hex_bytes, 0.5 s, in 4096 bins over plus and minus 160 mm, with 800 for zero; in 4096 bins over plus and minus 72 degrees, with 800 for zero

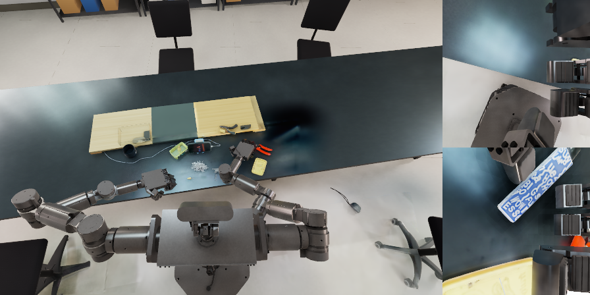R 180 1303 664, 9 99 9, -85 13 -52, 33, tips -59 -68 135, -66 -108 131, -42 -126 130, -5 -90 64. L -283 1187 370, -3 96 -29, 61 25 75, 10, tips -57 97 113, -55 109 109, -31 132 119, -11 105 32. Camera 1317, 2 88 47, 100 -2 0

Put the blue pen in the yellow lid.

8018018118037F8803E877FB7AC7B882284B7C485A8EA739800800800800800800800800800EC2800800800800800800800800800800800800
